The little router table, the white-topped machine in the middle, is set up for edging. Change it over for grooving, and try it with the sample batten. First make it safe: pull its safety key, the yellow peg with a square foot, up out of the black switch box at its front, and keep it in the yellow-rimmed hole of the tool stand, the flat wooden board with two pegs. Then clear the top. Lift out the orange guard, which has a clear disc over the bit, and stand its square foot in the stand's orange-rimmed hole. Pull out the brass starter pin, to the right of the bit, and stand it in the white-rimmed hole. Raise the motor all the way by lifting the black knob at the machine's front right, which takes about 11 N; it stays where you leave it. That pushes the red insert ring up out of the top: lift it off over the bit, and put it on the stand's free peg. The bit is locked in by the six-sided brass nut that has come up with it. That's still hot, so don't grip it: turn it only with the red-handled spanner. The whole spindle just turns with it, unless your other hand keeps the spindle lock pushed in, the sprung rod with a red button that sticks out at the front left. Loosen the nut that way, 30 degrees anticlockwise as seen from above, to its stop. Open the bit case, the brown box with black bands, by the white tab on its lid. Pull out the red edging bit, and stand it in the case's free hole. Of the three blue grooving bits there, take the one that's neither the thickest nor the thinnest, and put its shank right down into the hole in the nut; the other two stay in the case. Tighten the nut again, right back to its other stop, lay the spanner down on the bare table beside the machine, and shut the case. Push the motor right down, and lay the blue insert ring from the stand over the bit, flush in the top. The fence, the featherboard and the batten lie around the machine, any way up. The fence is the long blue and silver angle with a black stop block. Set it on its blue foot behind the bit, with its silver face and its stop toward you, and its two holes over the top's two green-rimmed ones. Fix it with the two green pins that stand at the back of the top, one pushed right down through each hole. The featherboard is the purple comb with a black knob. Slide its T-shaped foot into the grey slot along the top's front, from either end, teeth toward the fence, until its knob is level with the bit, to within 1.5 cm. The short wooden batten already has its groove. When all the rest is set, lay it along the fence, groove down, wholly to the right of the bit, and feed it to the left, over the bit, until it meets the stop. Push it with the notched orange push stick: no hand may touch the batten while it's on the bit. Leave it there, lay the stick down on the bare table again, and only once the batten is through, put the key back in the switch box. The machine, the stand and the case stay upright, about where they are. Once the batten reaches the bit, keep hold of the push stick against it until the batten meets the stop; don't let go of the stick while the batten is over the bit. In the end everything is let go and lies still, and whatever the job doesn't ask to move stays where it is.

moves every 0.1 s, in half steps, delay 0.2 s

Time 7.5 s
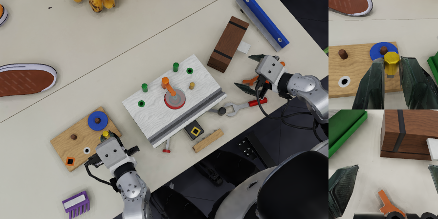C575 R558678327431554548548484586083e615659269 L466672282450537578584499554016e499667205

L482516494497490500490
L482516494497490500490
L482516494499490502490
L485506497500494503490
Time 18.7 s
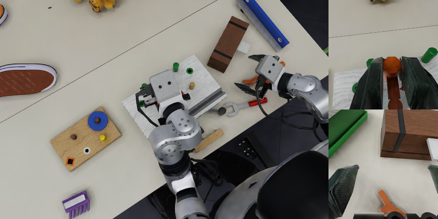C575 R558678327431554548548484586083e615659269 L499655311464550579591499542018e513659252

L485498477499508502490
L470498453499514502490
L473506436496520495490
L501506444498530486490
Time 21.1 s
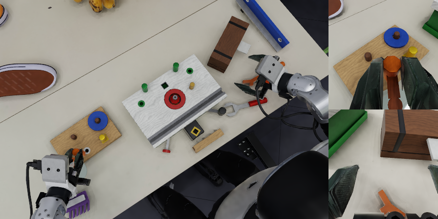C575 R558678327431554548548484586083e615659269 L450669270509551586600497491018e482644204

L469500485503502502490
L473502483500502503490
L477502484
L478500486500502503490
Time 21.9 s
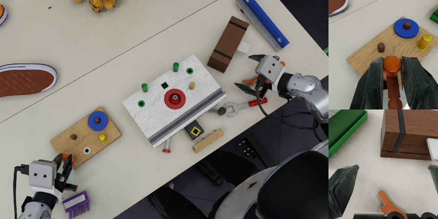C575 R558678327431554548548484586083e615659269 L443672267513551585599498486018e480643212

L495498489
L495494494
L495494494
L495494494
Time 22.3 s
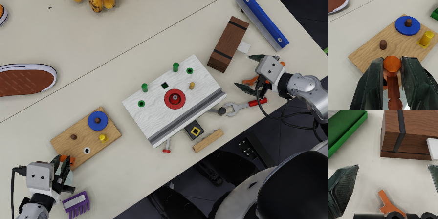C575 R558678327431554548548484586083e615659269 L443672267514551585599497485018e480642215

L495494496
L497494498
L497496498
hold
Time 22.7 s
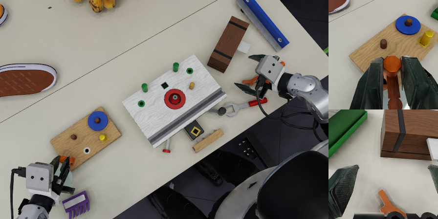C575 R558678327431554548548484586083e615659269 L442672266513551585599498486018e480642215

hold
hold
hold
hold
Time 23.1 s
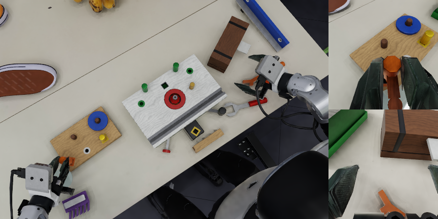C575 R558678327431554548548484586083e615659269 L442672266513551585599498486018e480642215

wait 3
L501502498503502502490
L500506497505504506490
L500510497504504505490
L501518498
L503520500
L503522500
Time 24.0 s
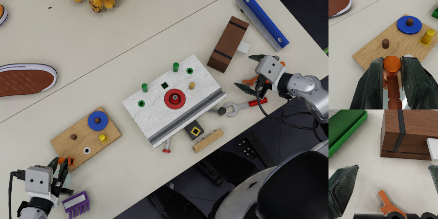C575 R558678327431554548548484586083e615659269 L441672265513549586599501485018e479642215

L504520501
L503518502
L503520502
L504520505
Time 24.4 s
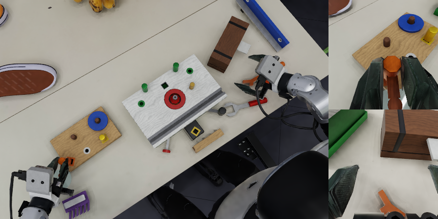C575 R558678327431554548548484586083e615659269 L441674265512548587599502485018e479642218

L504518501
L504516501
L503514500
L503514500
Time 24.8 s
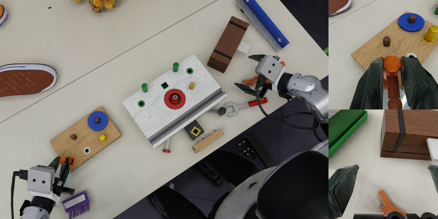C575 R558678327431554548548484586083e615659269 L441675266513548587599502484018e479641221

L503514500
L503512500
L503512500
L503512500
L503510500
L502510501
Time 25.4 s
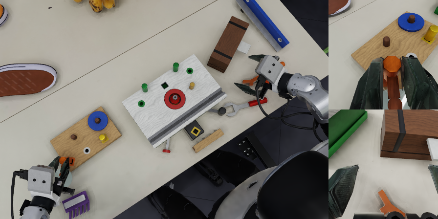C575 R558678327431554548548484586083e615659269 L441675266513548587599502484018e479641221

L503510500
L501510498
L503510500
L503510500
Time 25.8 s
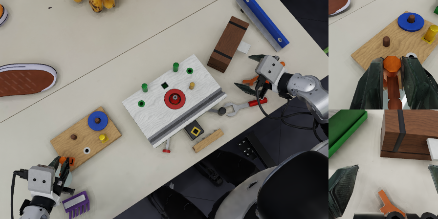C575 R558678327431554548548484586083e615659269 L441675266513548587599503484018e479641221

L501510498
L501510498
L506508499501500498490
L507506497505500496490
L508504496508500496490
L510502497508500496490
L510504497505500496490
L508506499
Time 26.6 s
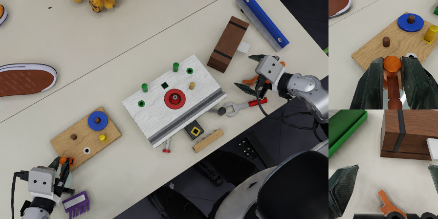C575 R558678327431554548548484586083e615659269 L441675266513546588599503484018e479641221

L507506500
L504500501
L502496501
L499498502
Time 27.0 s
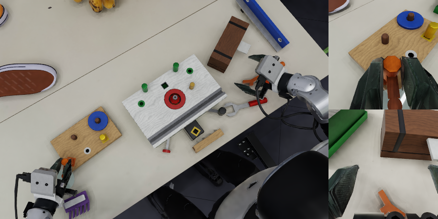C575 R558678327431554548548484586083e615659269 L442677265513546588599502485018e479643220

L500498503
hold
hold
hold
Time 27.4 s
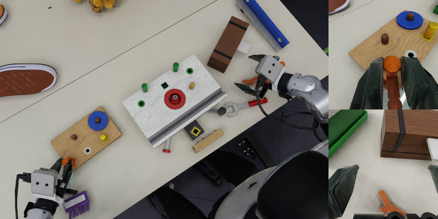C575 R558678327431554548548484586083e615659269 L442677265513545588599502485018e479643220

hold
hold
hold
L499500502502500501490
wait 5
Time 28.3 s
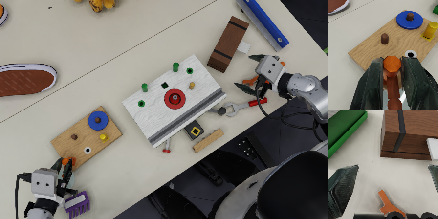C575 R558678327431554548548484586083e615659269 L442677265513545588599502485018e480643220

L497502500
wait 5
L498502499500498500519
L498502499500498500519
L500500497500500500515
hold
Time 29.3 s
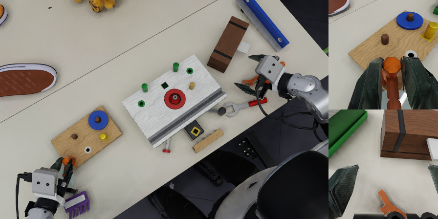C575 R558678327431554548548484586083e615659269 L442677266513544589599502485027e480643220

hold
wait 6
L504474501
L509446501
L534446517e517516401
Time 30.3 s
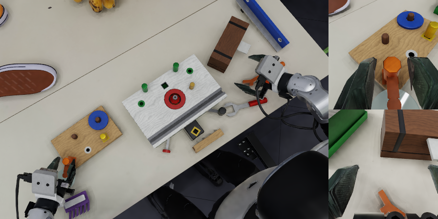C575 R558678327431554548548484586083e615659269 L442676265512545589599502485035e480644216

L566450545
L580452563508504499500
L553462543506502499500
L550470536
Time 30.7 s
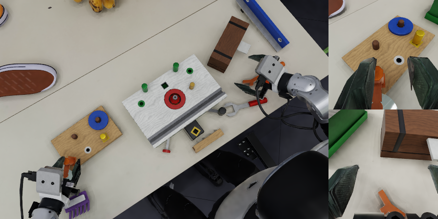C575 R558678327431554548548484586083e615659269 L449672267513547587599501485035e483646205

L553478536
L568480539
L549480531
L548482530502498501500
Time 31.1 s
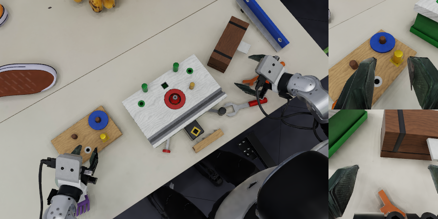C575 R558678327431554548548484586083e615659269 L459669273514547587599500484035e484646201

L555484533
L569484538
L550486529
L549488528499496502500
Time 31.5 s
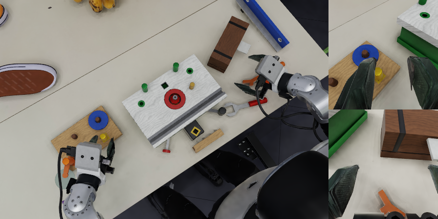C575 R558678327431554548548484586083e615659269 L472666280514547587599500484035e485647200

L555488533
L572488537
L553494526
L551494525
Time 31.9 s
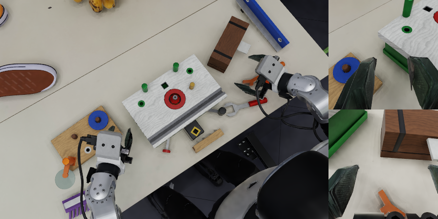C575 R558678327431554548548484586083e615659269 L480665284513547587599501485035e485649203

L555492530
L569490538500500500500
L551496525
L550500524
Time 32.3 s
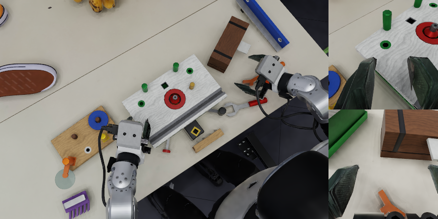C575 R558678327431554548548484586083e615659269 L491663290513547587599501485035e485653210

L555496530
L572492537497498500500
L548496525
L550500524
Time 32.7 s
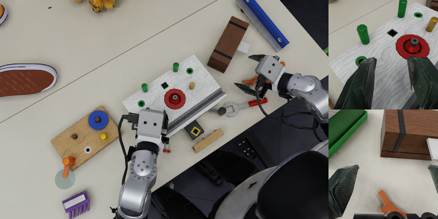C575 R558678327431554548548484586083e615659269 L501662296513547587599500485035e487657220

L552498530e512496551
L572494537e515492561
L553500526
L549508531
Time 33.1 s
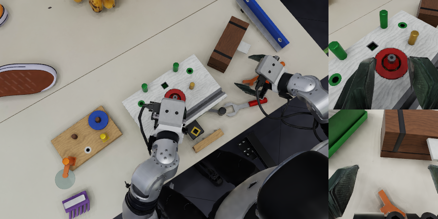C575 R558678327431554548548484586083e615659269 L511661301512548587599502485035e491659231

L539510538498498499500
L536506539
L513514534
L505516531
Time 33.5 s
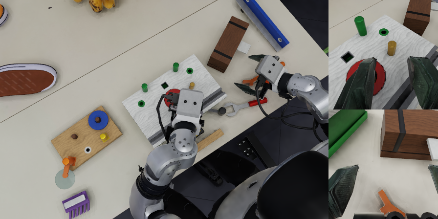C575 R558678327431554548548484586083e615659269 L521662305515550585599499484035e494659238

L501516530
L502508521
L502504518
L503504517
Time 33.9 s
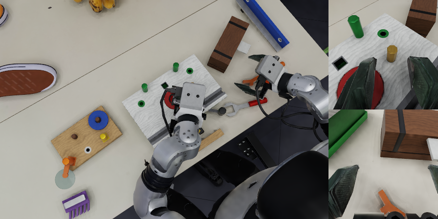C575 R558678327431554548548484586083e615659269 L522666310513551585599500485035e496659240

L502506518
L502504518
L502504518
L503504520
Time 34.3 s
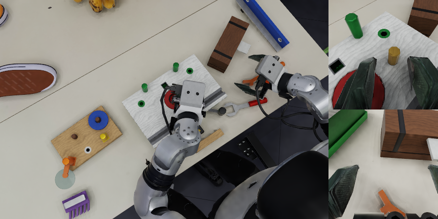C575 R558678327431554548548484586083e615659269 L522668311512551585599500485035e496659240

L502498514
L502494511
L501490508
L501490508
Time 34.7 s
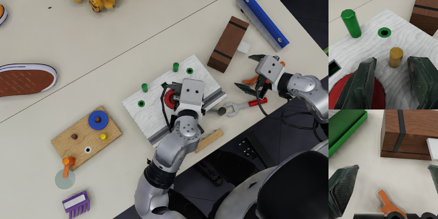C575 R558678327431554548548484586083e615659269 L522670313512552585599500486035e496659240

L503488507
L500490507
L501490506
L499492504
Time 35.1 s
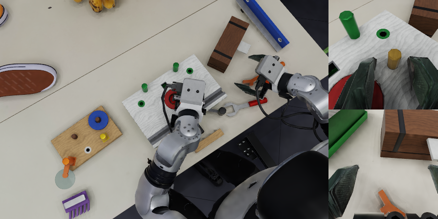C575 R558678327431554548548484586083e615659269 L523670313512551585599500486035e497659240

L499494502
hold
hold
hold
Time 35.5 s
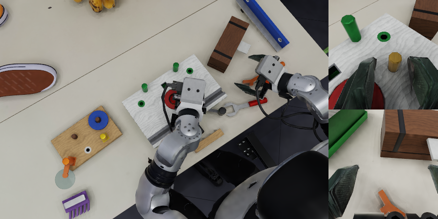C575 R558678327431554548548484586083e615659269 L522669314512550586599501486035e497659241

hold
L503500500
L504500501
L504500501500500500465
L503500500500500500465
L500502500500500500479
L500502500500500500490
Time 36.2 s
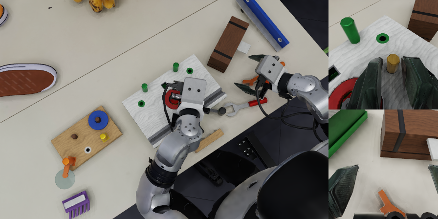C575 R558678327431554548548484586083e615659269 L523669314512550586599500486017e497659241

L500502500500500500490
L500502500500500500490
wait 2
L500494500
L500486503
L500478503
L499474502
L499460502
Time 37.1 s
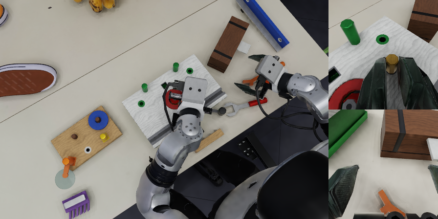C575 R558678327431554548548484586083e615659269 L523668314512550586599502485012e497659242

L499448502
L477458484498496499490
L450476466497490498490
L441484459498488496490
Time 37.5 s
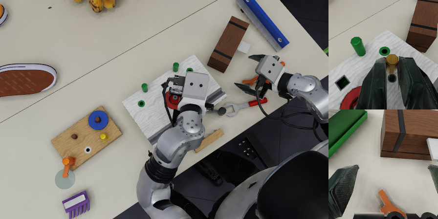C575 R558678327431554548548484586083e615659269 L522661315511549587599502487012e497657244

L439490458500488497490
L437494457500488497490e460492449
L431498455500488497490e457490440
L458496470501492496490
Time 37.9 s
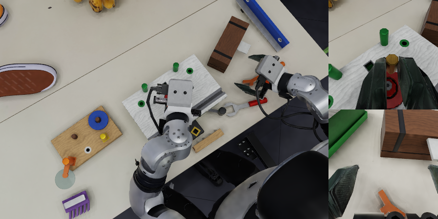C575 R558678327431554548548484586083e615659269 L511658308503550587600502495012e493656240

L464496471502494494490
L450496466501490496490
L427498457500486497490
L452496470501492498490
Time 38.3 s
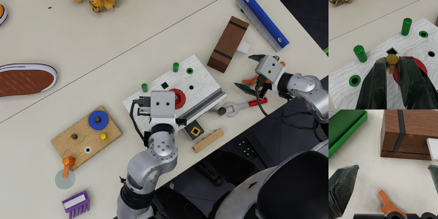C575 R558678327431554548548484586083e615659269 L501659302497550587600501502012e488655232

L451496469501490498490
L440496467500488500490e486486448
L423500456500484500490e485482435
L447496471503488500490
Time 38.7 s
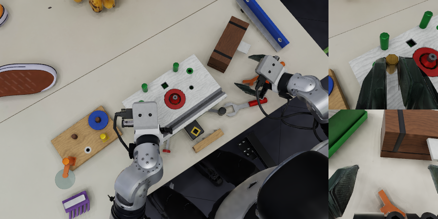C575 R558678327431554548548484586083e615659269 L492659296493550586600500508012e486654224

L448502472503488500490
L439506468503488500490
L422512458500482500490
L440502471502486501490
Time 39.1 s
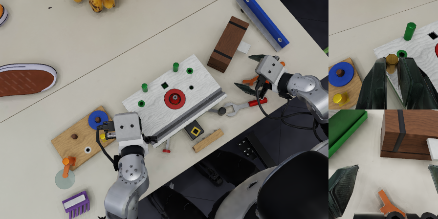C575 R558678327431554548548484586083e615659269 L483660291488550585599499515012e484653215

L444510472502486501490
L439524468502486501490
L424534458502482501490
L441516472503486502490
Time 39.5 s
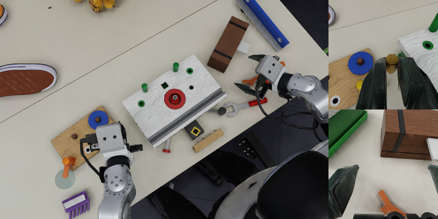C575 R558678327431554548548484586083e615659269 L473663285482551584598499522012e485652208

L444518475503486502490
L447526474502486501490
L442536468500484503490
L450528474500486503490
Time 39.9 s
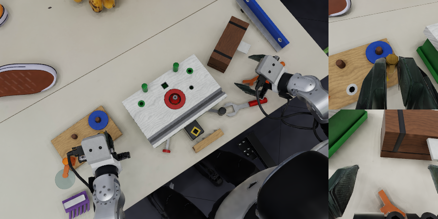C575 R558678327431554548548484586083e615659269 L465669280476550583596498529012e487653203

L467518481500492503490
L475518484500494500490
L477518484500494500490
L475518484499492502490
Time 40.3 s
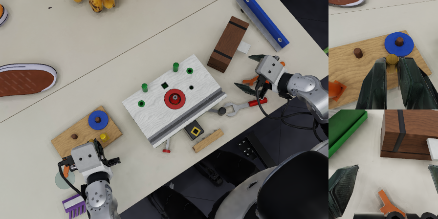C575 R558678327431554548548484586083e615659269 L458673277470550581594499535012e489654200

L479514485497494500490
L482512487
L483514485498496499490
L482512484
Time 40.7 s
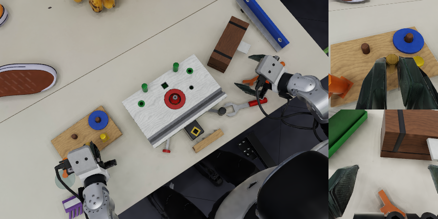C575 R558678327431554548548484586083e615659269 L455676275468550581593499538012e490654199

L482512484500494500490
L487510488
L491506491
L493502493
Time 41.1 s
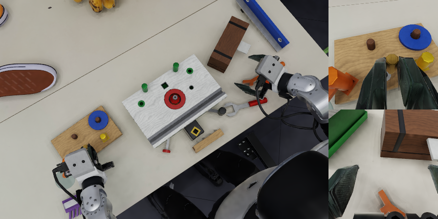C575 R558678327431554548548484586083e615659269 L453678274467550580592498540012e490655199

L495502494
L495502494
L496502495
L496500495
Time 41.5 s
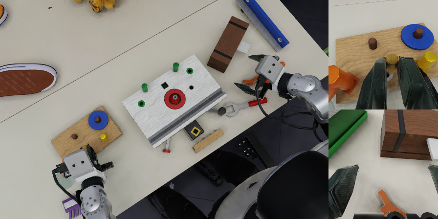C575 R558678327431554548548484586083e615659269 L452678274466549580592498540012e490655199

L496500495
L497498498
L497498498
hold
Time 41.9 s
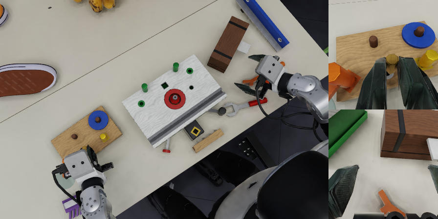C575 R558678327431554548548484586083e615659269 L452679273466550580591498540012e490655199

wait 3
L500504500499500502490
L498510499
L498516499
L501520498
L504520501
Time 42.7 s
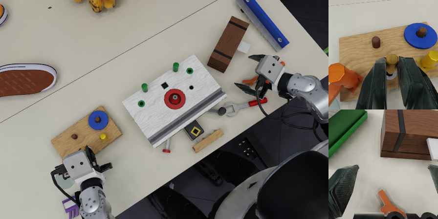C575 R558678327431554548548484586083e615659269 L451679273465550579591499541012e490655199

L504520501
L503518502
L502516501
L502516501
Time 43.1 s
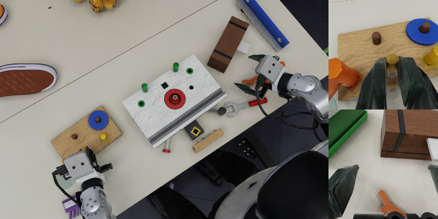C575 R558678327431554548548484586083e615659269 L451681273465549580591499541012e491656199

L502516501
L502514501
L502510501
L502508501
